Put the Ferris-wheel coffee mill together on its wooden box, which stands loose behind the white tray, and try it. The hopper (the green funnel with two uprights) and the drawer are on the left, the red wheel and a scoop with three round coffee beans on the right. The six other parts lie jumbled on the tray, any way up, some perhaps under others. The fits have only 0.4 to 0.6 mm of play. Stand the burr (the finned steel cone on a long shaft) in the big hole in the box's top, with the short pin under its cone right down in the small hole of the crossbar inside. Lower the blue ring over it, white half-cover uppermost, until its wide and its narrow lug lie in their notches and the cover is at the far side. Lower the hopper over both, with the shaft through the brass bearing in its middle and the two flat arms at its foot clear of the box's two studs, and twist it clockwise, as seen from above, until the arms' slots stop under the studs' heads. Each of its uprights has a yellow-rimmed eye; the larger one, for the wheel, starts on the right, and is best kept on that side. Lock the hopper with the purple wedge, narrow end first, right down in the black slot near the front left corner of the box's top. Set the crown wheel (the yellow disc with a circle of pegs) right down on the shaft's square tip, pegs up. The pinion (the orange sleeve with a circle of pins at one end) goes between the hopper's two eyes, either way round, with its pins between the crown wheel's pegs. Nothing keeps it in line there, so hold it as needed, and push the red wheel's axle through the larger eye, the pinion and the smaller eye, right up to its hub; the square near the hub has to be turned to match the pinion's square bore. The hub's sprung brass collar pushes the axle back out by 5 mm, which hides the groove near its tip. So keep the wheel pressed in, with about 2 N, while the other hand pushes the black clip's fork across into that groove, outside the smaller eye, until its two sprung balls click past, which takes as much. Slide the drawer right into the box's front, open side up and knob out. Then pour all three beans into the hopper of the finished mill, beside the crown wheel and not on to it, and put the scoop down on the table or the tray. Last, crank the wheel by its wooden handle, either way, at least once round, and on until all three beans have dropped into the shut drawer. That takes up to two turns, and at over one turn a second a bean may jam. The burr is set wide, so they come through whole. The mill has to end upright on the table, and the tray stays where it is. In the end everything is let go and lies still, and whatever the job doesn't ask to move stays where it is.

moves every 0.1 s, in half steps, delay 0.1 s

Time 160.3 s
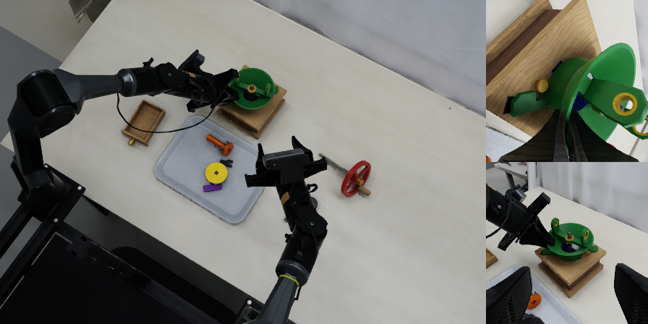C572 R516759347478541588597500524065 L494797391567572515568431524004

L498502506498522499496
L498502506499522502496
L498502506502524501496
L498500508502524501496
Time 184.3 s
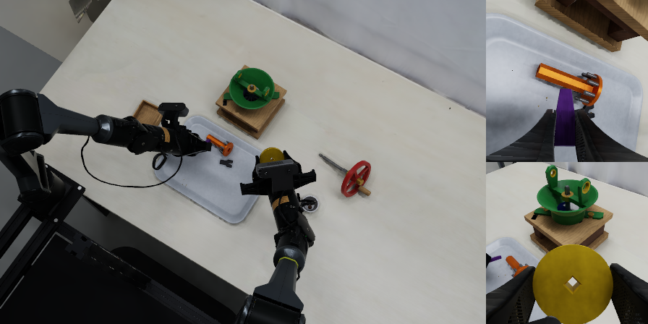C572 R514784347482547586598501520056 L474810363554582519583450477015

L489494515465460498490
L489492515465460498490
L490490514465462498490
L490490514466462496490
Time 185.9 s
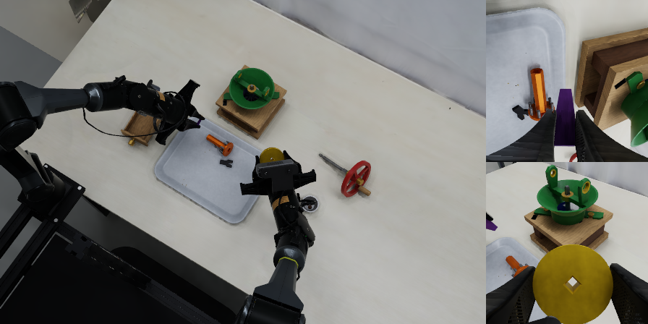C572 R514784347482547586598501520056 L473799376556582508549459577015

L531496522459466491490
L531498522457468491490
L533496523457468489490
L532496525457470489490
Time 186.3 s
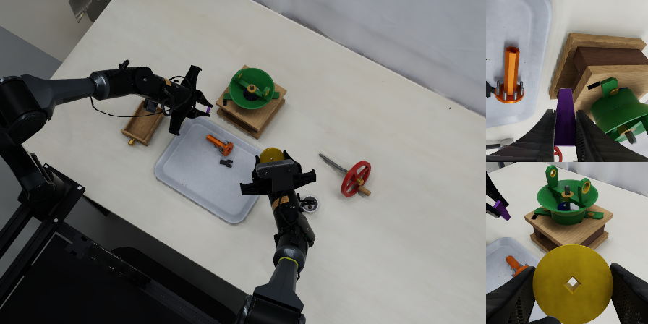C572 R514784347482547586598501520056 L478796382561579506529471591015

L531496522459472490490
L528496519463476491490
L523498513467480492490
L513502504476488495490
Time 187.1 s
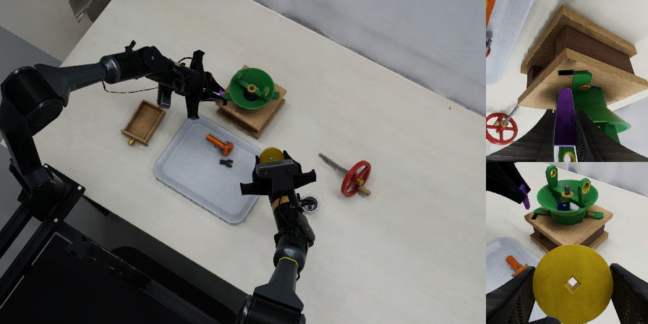C572 R514784347482547586598501520056 L485795390567574502504494600015

L507516498484496497490
L504520495488498498490
L502518492490500499490
L500516492492502500490
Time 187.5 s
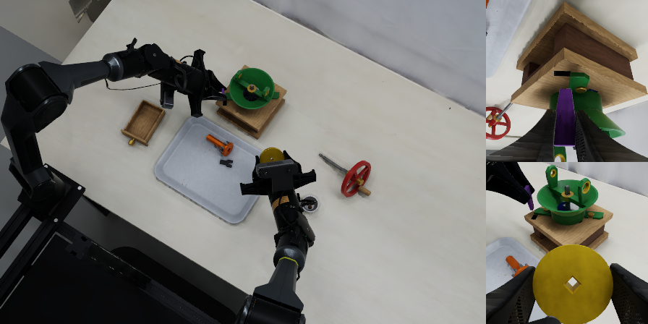C572 R514784347482547586598501520056 L486796391568573501500499600015

L499514491494502500490
L499512491496504501490
L497512491496504501490
L497512491494502500490
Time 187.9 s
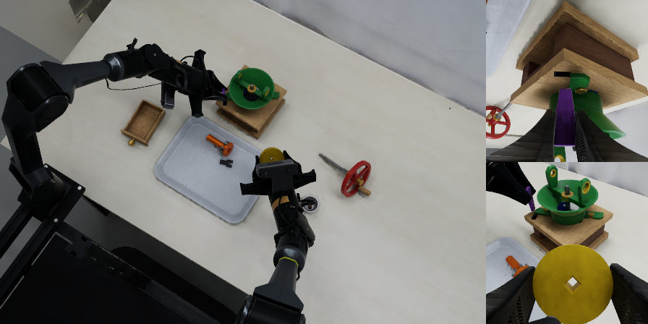C572 R514784347482547586598501520056 L486796391569573500500499600015

L497510491494502500490
L499508491
L498506493
L499502496
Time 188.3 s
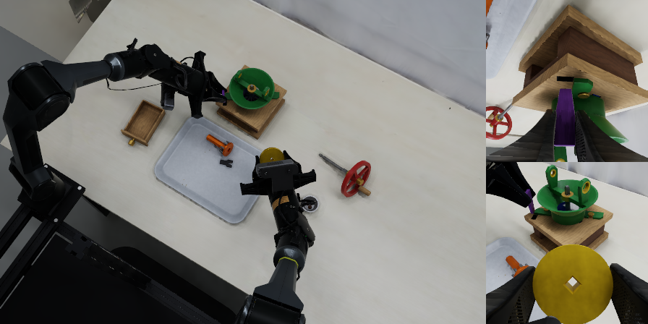C572 R514784347482547586598501520056 L486798391569572499501501600015

hold
hold
hold
L502500501502506507490
L504502499502512513490
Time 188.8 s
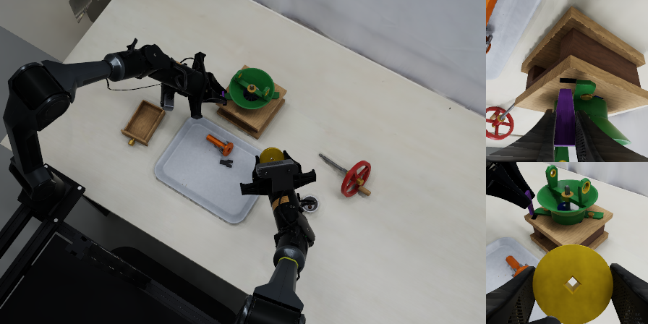C572 R514784347482547586598501520056 L486798390569573498501502600015

L504500499504512514490
L504500501505510512490
L504498499502504507490
L507496498
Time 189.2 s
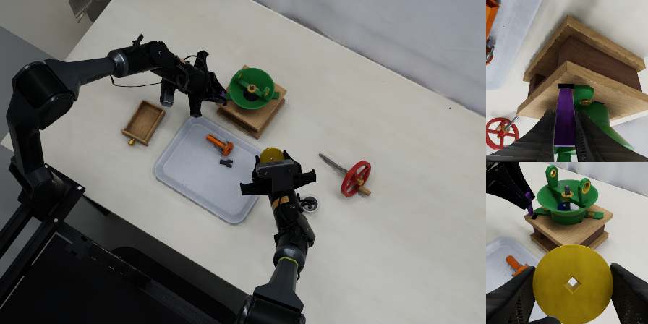C572 R514784347482547586598501520056 L486799391563577495506501600015

L506496500
L506494500
L506494500
L506494500
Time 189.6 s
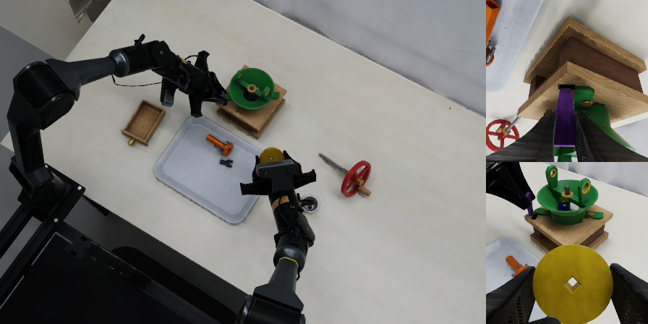C572 R514784347482547586598501520056 L486799391562578495507502600015

L504496499
hold
hold
hold
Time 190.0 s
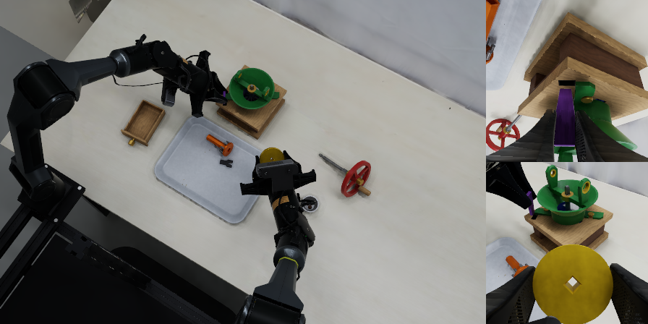C572 R514784347482547586598501520056 L487798390563578495507501600015

hold
L499502502
L499506502501500498490
L499508504
L499510504
L496514505501498498490
L496516505
L494520505
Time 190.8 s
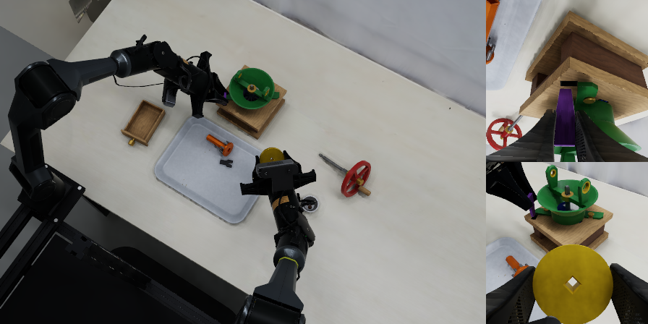C572 R514784347482547586598501520056 L487799390563577494509501600015

L496520507
L496522507
L495522509
L493524508
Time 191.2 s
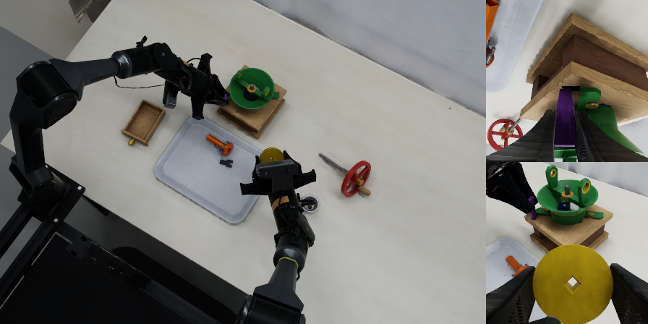C572 R514784347482547586598501520056 L487800390564576493509501600015

L493526508
L491526508
L489524507499496504490
L489526507499496504490
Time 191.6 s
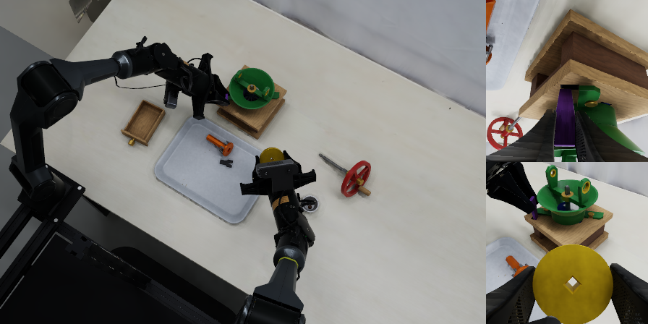C572 R514784347482547586598501520056 L488800390565576493509501600015

L489526507499496504490
L490524505
L491522503
L491522503
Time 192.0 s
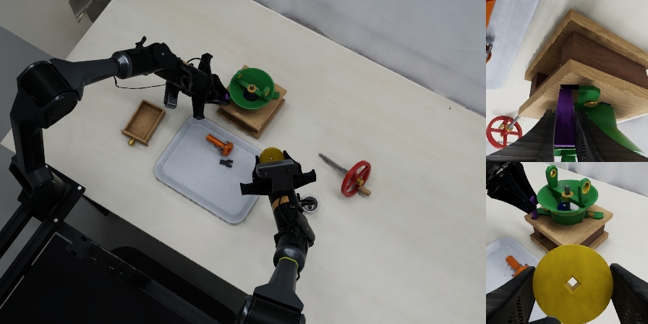C572 R514784347482547586598501520056 L488800390566575493508501600015

L491522503
L491516503
L491510501
L489504501
L489496501
L487492500
L487486500
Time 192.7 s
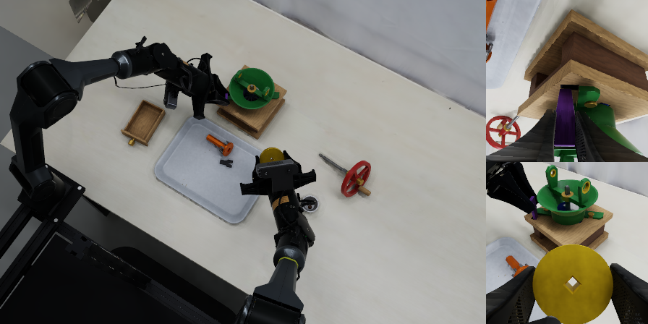C572 R514784347482547586598501520056 L488800390565576494507502600015

L490484499
L494482500
L496482501
L496482499
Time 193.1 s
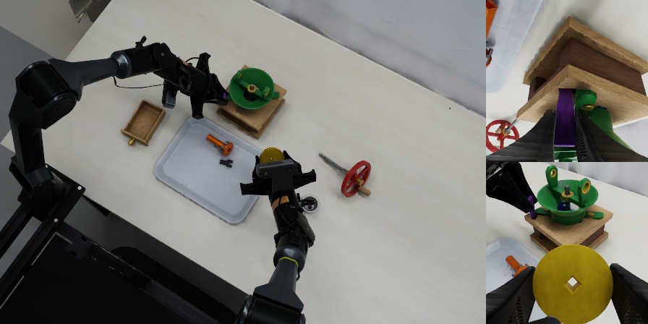C572 R514784347482547586598501520056 L487800390563577495506502600015

L496482499
L496482499
L496482499
L498484499
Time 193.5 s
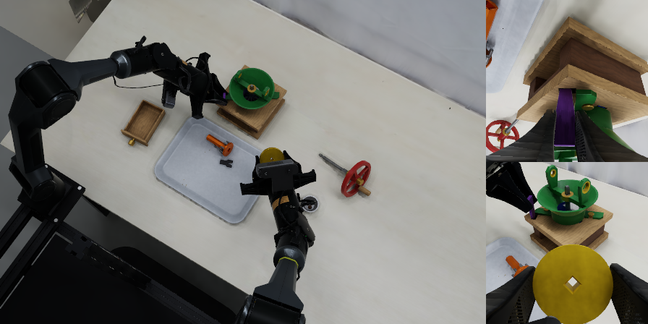C572 R514784347482547586598501520056 L486800390563577495507501600015

L501488498
L503490499
L502494501
hold
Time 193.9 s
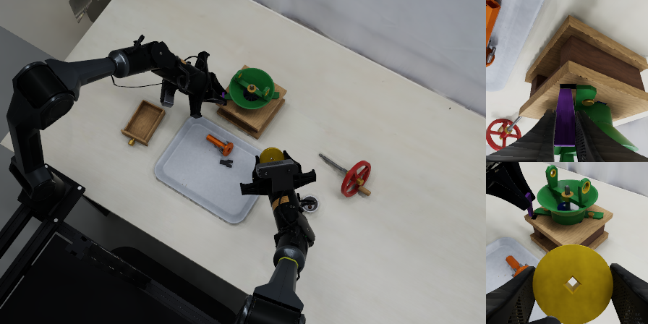C572 R514784347482547586598501520056 L486799390563577494508501600015

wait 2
L502502501
L502504501
L502508501501498498490
L502510501
L500514500
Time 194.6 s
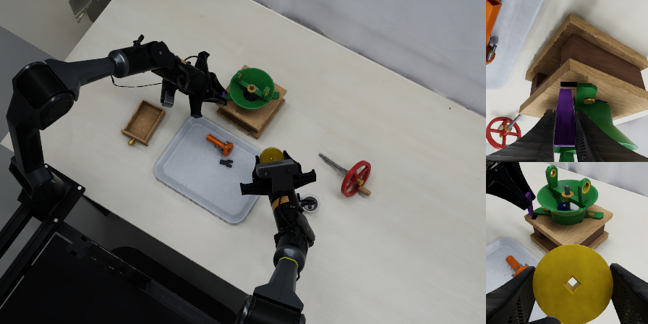C572 R514784347482547586598501520056 L486798390564577494507502600015

L500516500
L501516503
L503518505
L503520505
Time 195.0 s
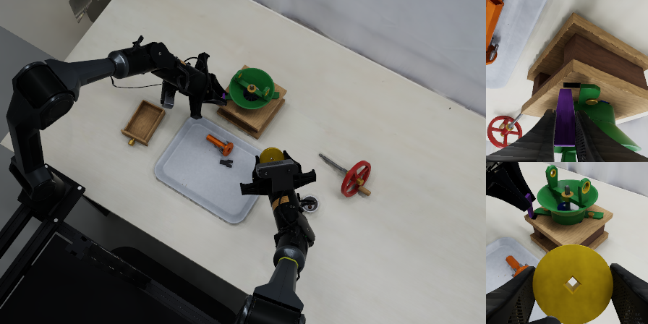C572 R514784347482547586598501520056 L486799390565576494507502600015

L503524505
L503528505
L501530504
L499528504
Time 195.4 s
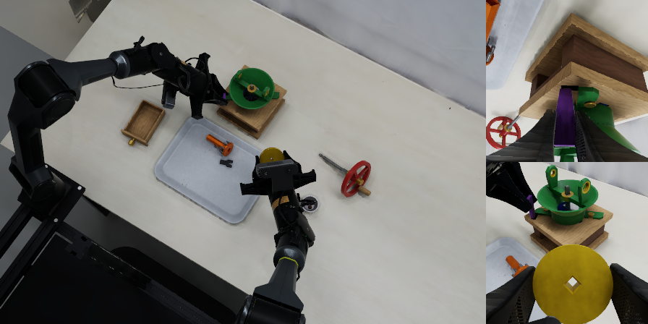C572 R514784347482547586598501520056 L487800390565576494507502600015

L499526504
L497526503
L497526503
L497526503
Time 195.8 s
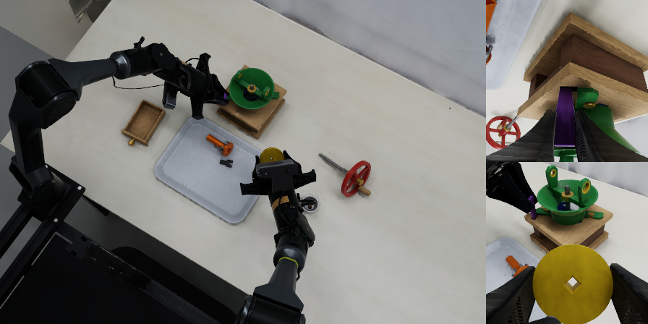C572 R514784347482547586598501520056 L487800390566575494507501600015

L495526503
L496526501
L496526501
L500500500500500500490
hold
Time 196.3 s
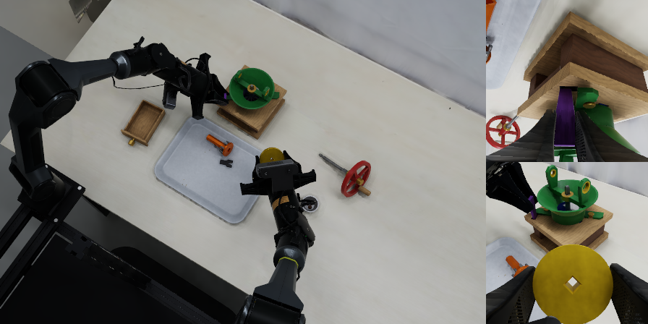C572 R514784347482547586598501520056 L487800390566575494507502600015

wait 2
L495496503
L492490504501500504490
L492488504
L492486504
L495484503
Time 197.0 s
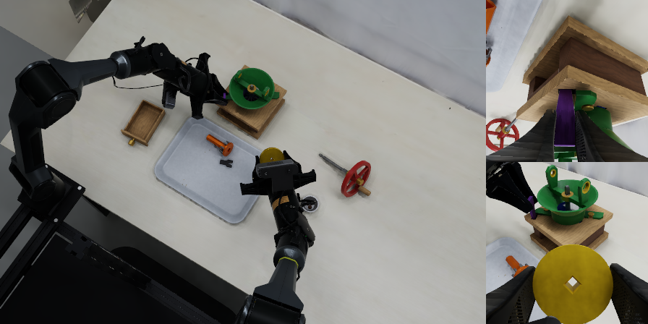C572 R514784347482547586598501520056 L487800391564576495506501600015

L495484503
L497484503
L497484503
L497488501
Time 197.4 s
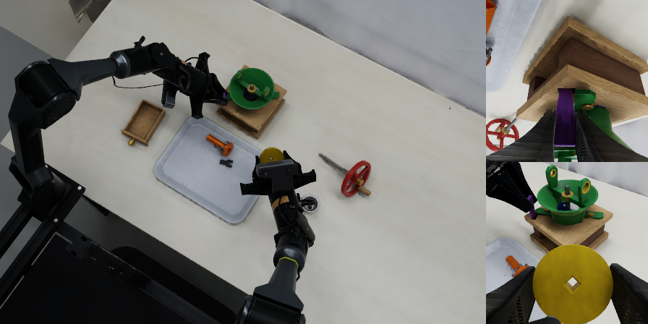C572 R514784347482547586598501520056 L486800391564577495507501600015

L502490501
L505490497
L505494497
L504496499
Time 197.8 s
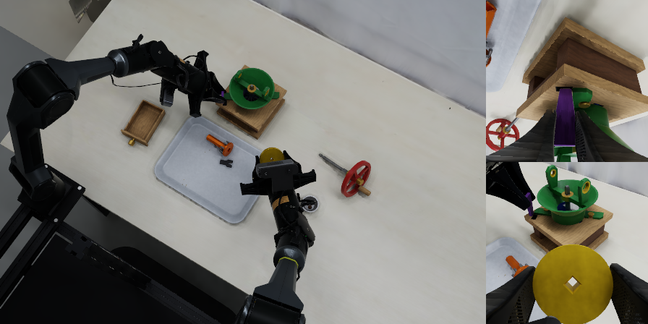C572 R514784347482547586598501520056 L486799391564577495507501600015

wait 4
L501504498
L501506496
L501510496
L501512498
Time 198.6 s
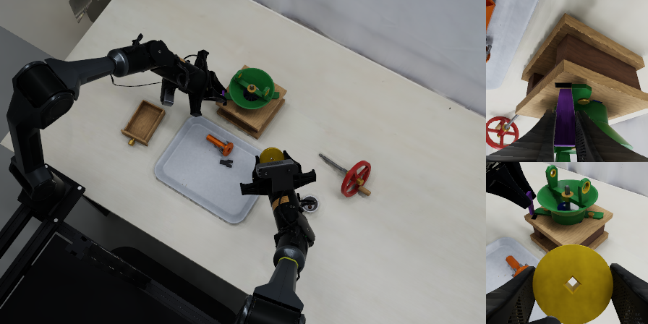C572 R514784347482547586598501520056 L486798391565576495507501600015

L499516497
L499520497
L499522497
L499524497
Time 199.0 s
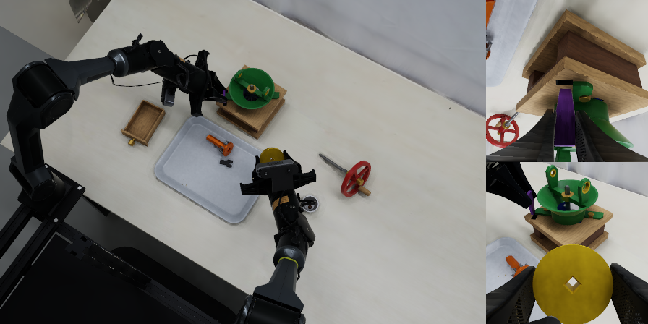C572 R514784347482547586598501520056 L487798391566575495507501600015

L499526497
L501528498
L499532497
L499534497
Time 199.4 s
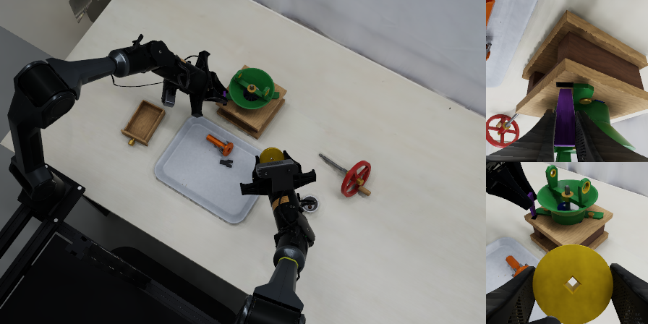C572 R514784347482547586598501520056 L487799391566575494507502600015

L499532497
L498530499
L497526497
L500500500500500500490
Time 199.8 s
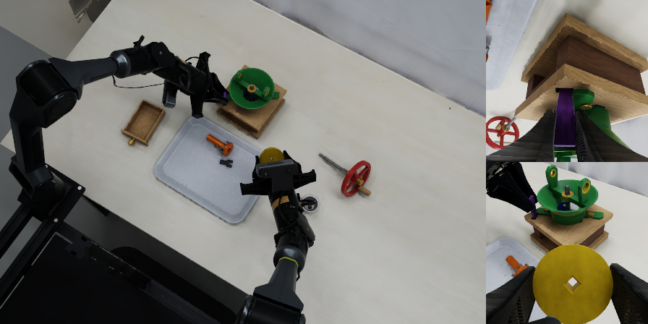C572 R514784347482547586598501520056 L487800391566575494507501600015

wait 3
L500504500
L498504499501500503490
L498506499
L499510497
L499514497
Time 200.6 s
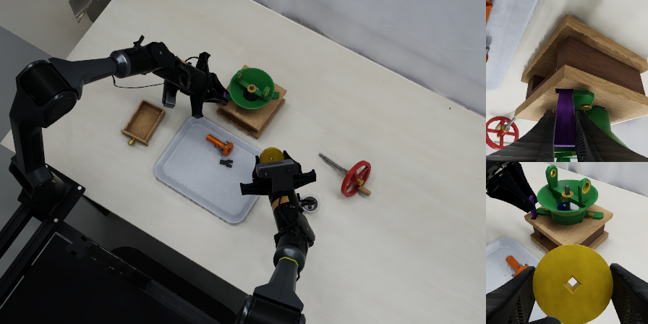C572 R514784347482547586598501520056 L487801391566575494507502600015

L499518497
L499522496
L499526496
L499528496
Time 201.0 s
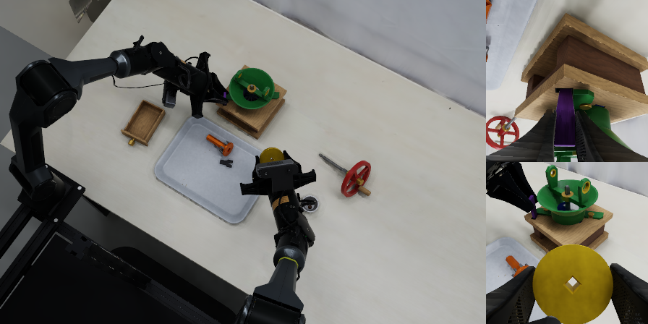C572 R514784347482547586598501520056 L487800391566575494507501600015

L499530497
L499530496
L500500500500500500490
hold
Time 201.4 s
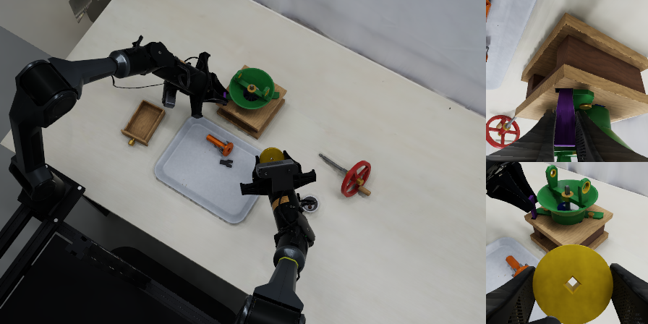C572 R514784347482547586598501520056 L487800391567574494508501600015

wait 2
L500504500
L499502497501500504490
L499504496
L499508496
L499510497
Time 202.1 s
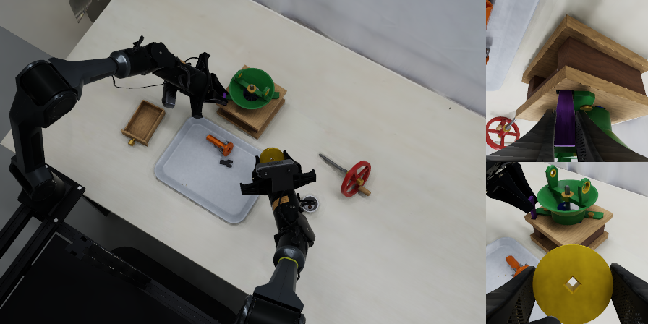C572 R514784347482547586598501520056 L487801391566575494507501600015

L499516497
L501520498
L499524497
L499526497
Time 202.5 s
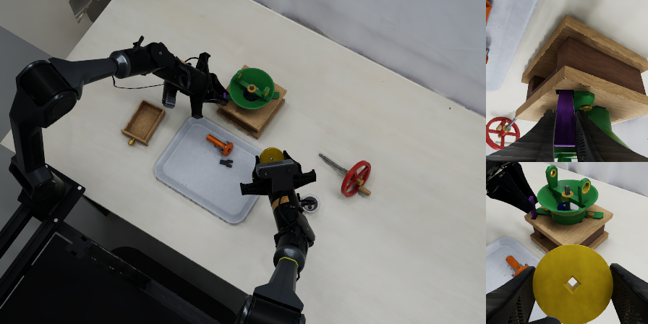C572 R514784347482547586598501520056 L487801391566575494508501600015

L499528496
L499526496
L499526496
L499526496
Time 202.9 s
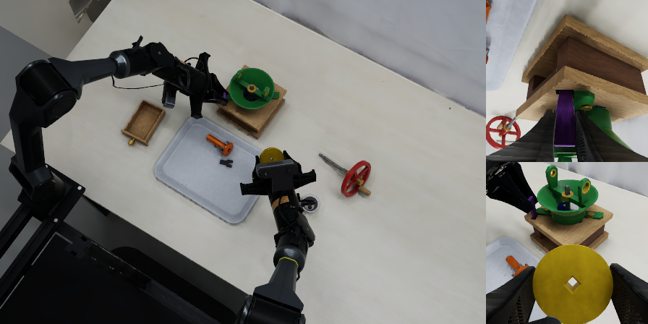C572 R514784347482547586598501520056 L487801391567574494508501600015

L499526497
L499526497
L499528496
L499526496
L499526496
L499526496
L499522496
L499522497
L499520497
L499518497
L499516497
L497514497
L497512495
L497508495
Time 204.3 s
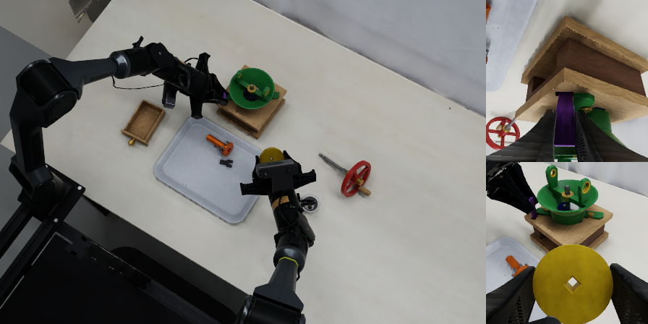C572 R514784347482547586598501520056 L487801391566575494507501600015

L497506495
L497502497
L497500497
L497500497
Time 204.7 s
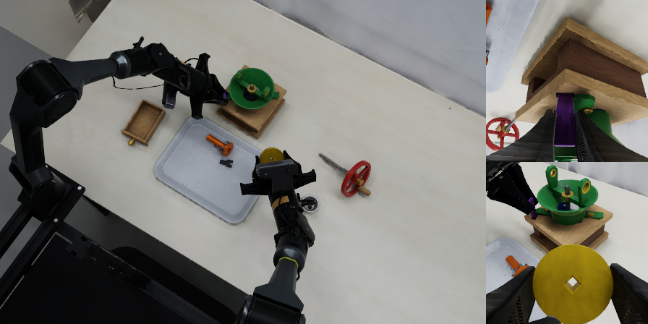C572 R514784347482547586598501520056 L487801391566575495507501600015

L496500499
L496504499
L496510499
L496514499
L496520499
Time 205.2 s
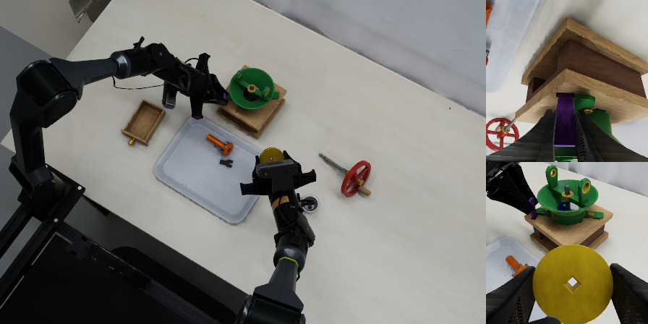C572 R514784347482547586598501520056 L487801391566575495507501600015

L497522497
L497524497
L497520497
L497516497
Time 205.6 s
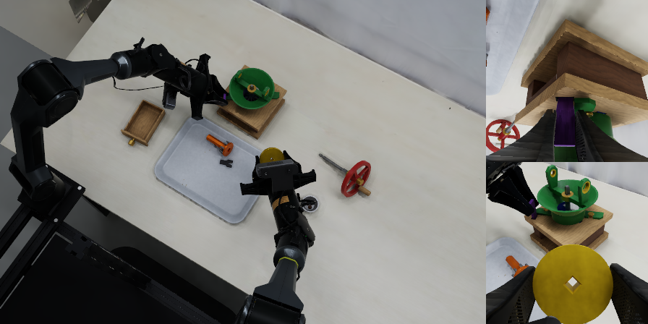C572 R514784347482547586598501520056 L487803391566575495508500600015

L497516497
L497516497
L497514497
L497512497
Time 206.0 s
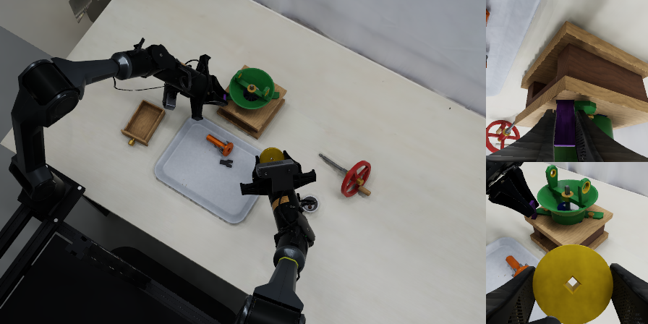C572 R514784347482547586598501520056 L487803391566575494508501600015

L497510497
L497510497
R484490510502504513490 L498504499
R467482519506506529490 L501500503502500501490
R471482518504506526490 L502500501502500501514
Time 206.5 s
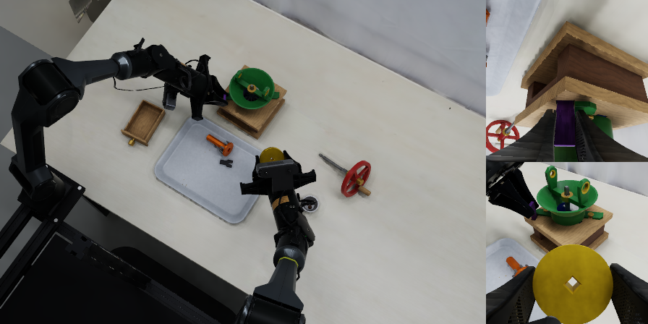C572 R514783348481546587598503519056 L487803391566575494508501600015

R481488513503504518490 L499500502502500501514
R491492508502502507490 L500500500502500501510
R494494506
R496494507
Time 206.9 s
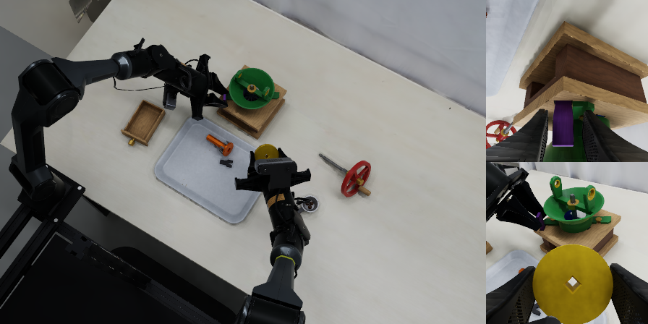C572 R511782349480544588598511517056 L487803391566575495507500600028

R496496505
R481488513504502516490 L489478496500502500500
R466480521505506531490 L474454496502504501500
R459474523507508540490 L464434487506510495505
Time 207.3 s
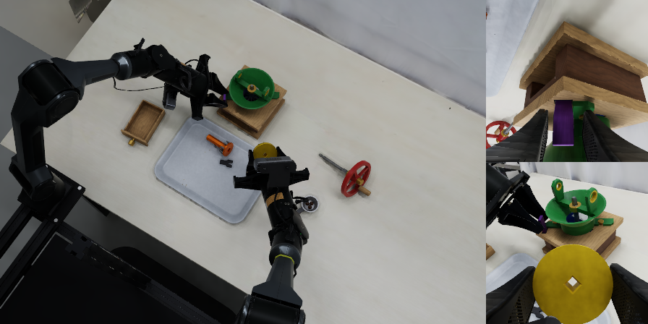C572 R509781350479543588598515516056 L486802391566575496507499600028

R460470521506508542490 L458422472506516494505
R469476518505508533490 L463436470506516494500
R470476516505506533490 L462440459509522492506
R470478516505506533490 L460442452512528489506
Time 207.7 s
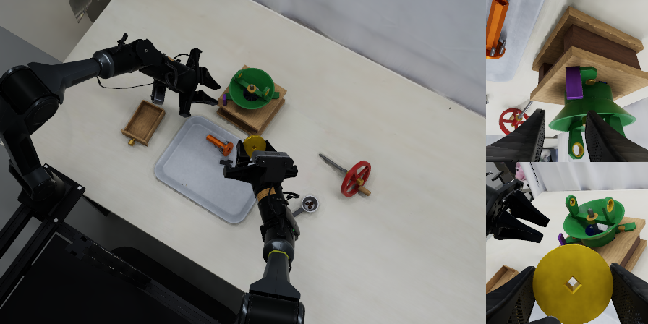C572 R504778353475536590593535511056 L482791388568573495514495599034

R471478514505506531490 L464446453512528489500
R471476514505506533490 L464444447512528487506
R468476515505506533490 L463442443515528486506
R473478513503506530490 L467448450513526485500
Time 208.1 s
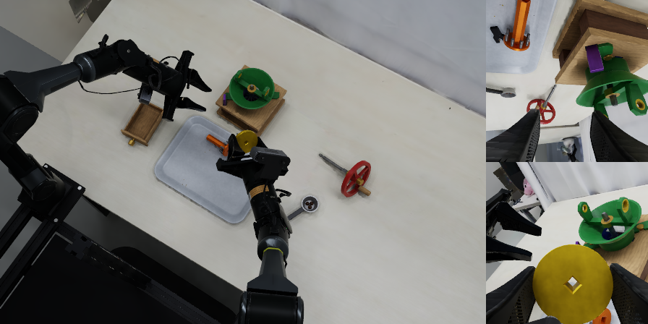C572 R499776355473531591586550508056 L476783381571570490527486595042

R469476513502506534490 L472450447515528484506
R467476513503508539490 L477450445517530480506
R462474513503508545490 L492452445522534477509
R462474513503508545490 L507456452522536475506
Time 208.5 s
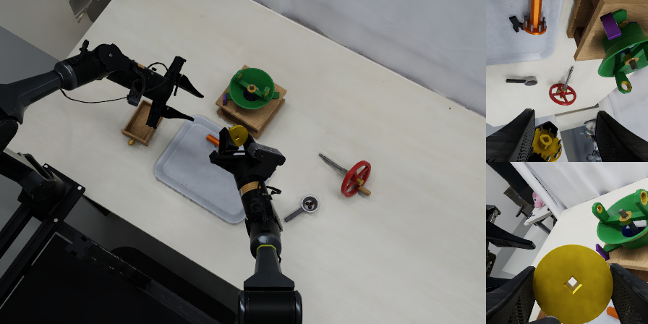C572 R494773357472525593575566505056 L472775373575565485540474588050

R465474512501508544490 L515460459522534475508
R468476509500508540490 L518464462522532477506
R477482507501506532490 L514472467516524482500
R484486505502504521490 L513474471514522483505
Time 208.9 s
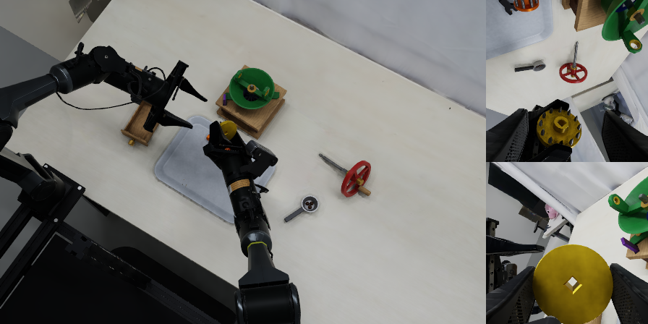C572 R488770359472519594557582500056 L474770368579558480550458576060

R491488503502502513490 L510476474511518485505
R493488502503502509490 L508476473511518485500
R493490502503502509490 L508478475509516486500
R491490501504500508490 L507480479508514488500
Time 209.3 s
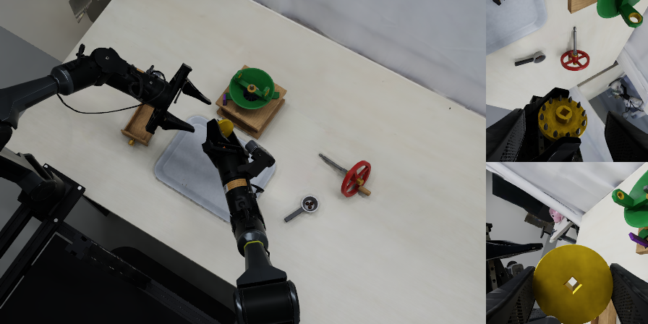C572 R486769359472518594550586499056 L476767365581554477553449568064

R495492503 L507480479507512490500
R496494501 L507480479508512488500
R497494501 L504480480505512489500
R497494501 L503484484502508492500
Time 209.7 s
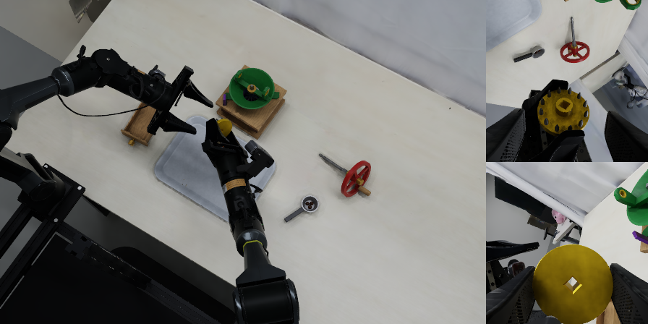C572 R486769359472517595548588499056 L478766363582551476554444563064

R497494501 L500486487499506496500
R497494501 L499488489
R497496501 L499488491
L499488491
